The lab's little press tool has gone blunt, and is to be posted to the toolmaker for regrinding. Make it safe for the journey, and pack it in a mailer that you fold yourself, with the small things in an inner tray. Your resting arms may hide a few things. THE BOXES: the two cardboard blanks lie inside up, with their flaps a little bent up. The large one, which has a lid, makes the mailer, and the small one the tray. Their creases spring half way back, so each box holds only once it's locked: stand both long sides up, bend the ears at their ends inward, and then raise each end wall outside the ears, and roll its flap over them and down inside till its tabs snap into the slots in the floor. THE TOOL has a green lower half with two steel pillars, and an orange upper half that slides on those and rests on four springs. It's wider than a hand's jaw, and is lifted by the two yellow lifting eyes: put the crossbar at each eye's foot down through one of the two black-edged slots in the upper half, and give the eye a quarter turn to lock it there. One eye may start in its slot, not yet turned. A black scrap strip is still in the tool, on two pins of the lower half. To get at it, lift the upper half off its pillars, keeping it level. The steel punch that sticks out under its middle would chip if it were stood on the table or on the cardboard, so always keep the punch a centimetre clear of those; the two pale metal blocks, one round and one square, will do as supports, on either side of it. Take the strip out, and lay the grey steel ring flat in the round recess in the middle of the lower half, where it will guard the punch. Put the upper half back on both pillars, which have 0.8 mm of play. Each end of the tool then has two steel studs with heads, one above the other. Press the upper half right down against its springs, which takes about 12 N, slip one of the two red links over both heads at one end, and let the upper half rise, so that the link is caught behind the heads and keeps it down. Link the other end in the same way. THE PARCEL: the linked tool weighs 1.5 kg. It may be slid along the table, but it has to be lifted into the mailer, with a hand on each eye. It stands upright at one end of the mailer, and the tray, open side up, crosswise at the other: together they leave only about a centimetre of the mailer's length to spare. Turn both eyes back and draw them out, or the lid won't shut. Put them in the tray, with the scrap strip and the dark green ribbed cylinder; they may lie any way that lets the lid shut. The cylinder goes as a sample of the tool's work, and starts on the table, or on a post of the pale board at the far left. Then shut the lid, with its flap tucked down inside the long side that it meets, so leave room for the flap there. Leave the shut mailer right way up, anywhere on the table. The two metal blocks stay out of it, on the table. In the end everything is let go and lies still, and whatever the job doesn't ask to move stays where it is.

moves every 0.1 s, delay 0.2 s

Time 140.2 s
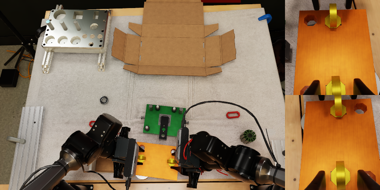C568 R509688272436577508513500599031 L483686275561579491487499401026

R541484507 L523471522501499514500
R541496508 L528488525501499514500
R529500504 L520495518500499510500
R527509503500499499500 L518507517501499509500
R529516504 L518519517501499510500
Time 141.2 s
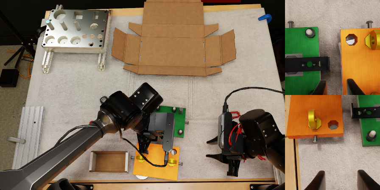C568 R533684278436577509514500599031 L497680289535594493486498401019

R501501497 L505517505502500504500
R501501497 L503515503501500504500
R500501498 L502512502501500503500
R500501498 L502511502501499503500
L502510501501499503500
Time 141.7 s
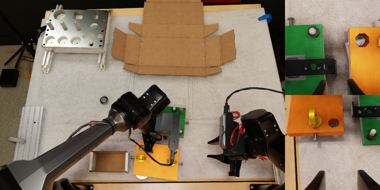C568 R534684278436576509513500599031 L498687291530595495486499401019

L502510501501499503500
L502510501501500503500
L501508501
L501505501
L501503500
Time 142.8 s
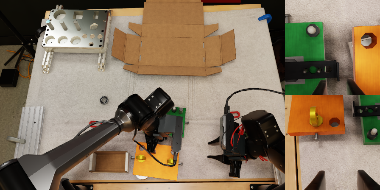C568 R534684278436576509513500599031 L499691292526596496486500401019

hold
L501508500
L503516499
L503514499
L503515499
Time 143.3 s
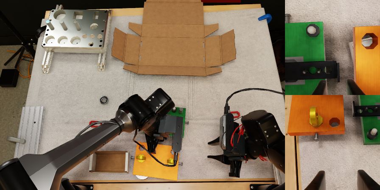C568 R534684278436576509513500599031 L499692291526597496486500401019

L503514500
L503514500
L501510500
L501508500
L501507500500499500500
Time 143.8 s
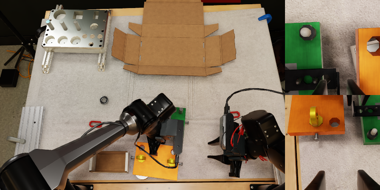C568 R534684278436576509513500599031 L500699291525597496486499401019

L501508500
L501509500
L500509500
L500507500
L500504500
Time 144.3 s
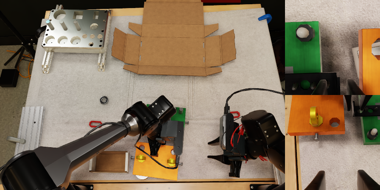C568 R534684278436576509513500599031 L501702291525597496487499401019

hold
hold
hold
L500500500500500500482
L500500500500500500482
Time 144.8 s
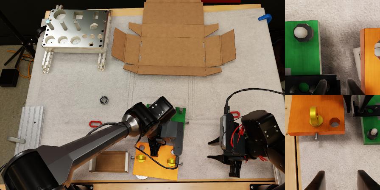C568 R534684278436576509513500599031 L501704291525597496487500401019

L500500500500500500494
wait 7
L500492500
L500484500
L498468499500495501499
L497453499500491501499
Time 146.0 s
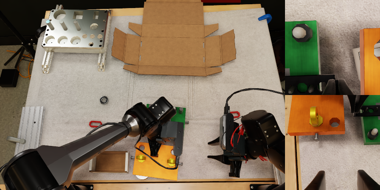C568 R534684278436576509513500599031 L500703291525597496487499401002

L494453497499484502499
L492459496499479502498
L488467494499476503498
L485471492499475503498
L481477491499475503498
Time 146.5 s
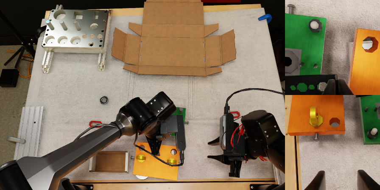C568 R534684278436576509513500599031 L498690290522597499506498400003

L479482489499475502498
L476489488500475502498
L473495486500475502498
L472497486500475502498
L472497486500474502498
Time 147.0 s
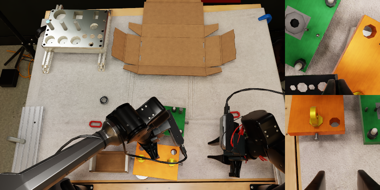C568 R534684278436576509513500599031 L490683287518598506540498408003

L473497487500474501498
L473497487501474501498
L472498487501475500498
L472498487502475500498
L472500487502475500498
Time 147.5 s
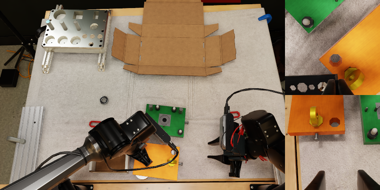C568 R534684278436576509513500599031 L479683280512599512572499431003

L473502487502475500498
L476508489502474500498
L478513490502474500498
L482519492503474499498
L486521495504475498498
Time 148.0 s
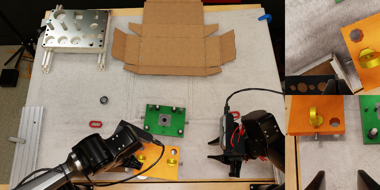C568 R534684278436576509513500599031 L469686276507598517590501457003

L491523498505475497498
L494523499505475496498
L498523500504482497498
L500522501503489498498
L501519502502495499498
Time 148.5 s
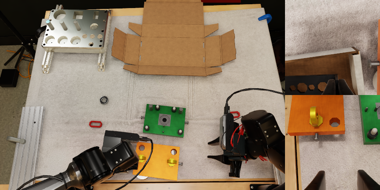C568 R534684278436576509513500599031 L463697273501597523600501494003

L501516502
L501513502
L500511501
L500509501502499500498
L500509501
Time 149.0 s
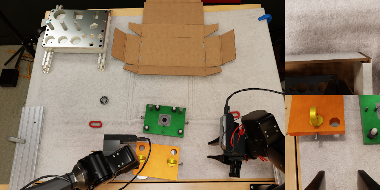C568 R534684278436576509513500599031 L463703273501597524600500498003

L500509501
L500508501
L500505501
L500502501
hold
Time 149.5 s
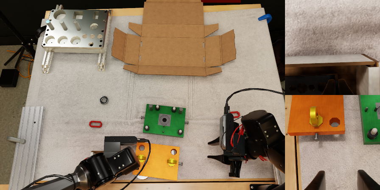C568 R534684278436576509513500599031 L463707273501597525600500499003

hold
hold
L499500501501499500514
L500500501500499500509
L500500501500500500506
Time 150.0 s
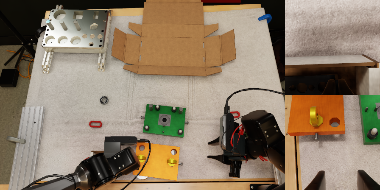C568 R534684278436576509513500599031 L463707273501597525600500499005

hold
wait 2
L500478500
L500456500
L499439505498500500540
L495435509496500500540
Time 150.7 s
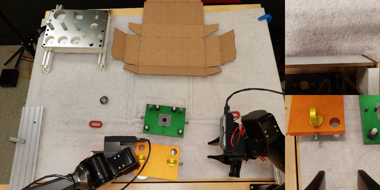C568 R534684278436576509513500599031 L463704273500597525600500499012

L491456521495501500526
L488477529494502500507
L487491534494502500500
L488496537494503500500
L490497540494503499500
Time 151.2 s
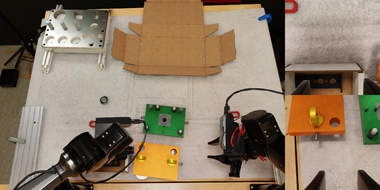C568 R534684278436576509513500599031 L460686282499598522600501501052

L492496542495503498500
L492496543496502498500
L492496543496502498500
L492496542496502498500
L492496543496502498500
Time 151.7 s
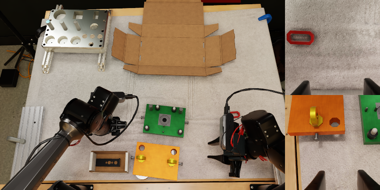C568 R534684278436576509513500599031 L454686298497599513600503500052

L491496542495502498500
L490496541495502498500
L490500539494502498500
L491504538494502498500
L492505534495501498500
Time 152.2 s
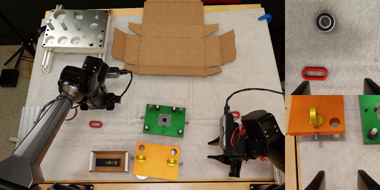C568 R534684278436576509513500599031 L450686316498600507600502499052

L495503523496501498500
L498508513498501498500
L500512506
L502515504
L502514503
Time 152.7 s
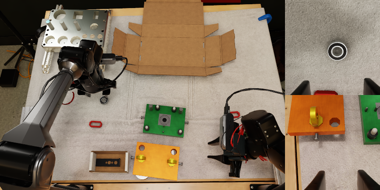C568 R534684278436576509513500599031 L446690327498600501600502499052

L502512502
L502510502
L502509502
L502508502
L502508501499500498500
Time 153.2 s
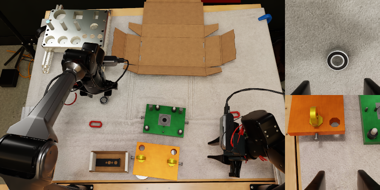C568 R534684278436576509513500599031 L446696328498600501600502498052

L502507501
L502505500
L502502500
hold
L502499499
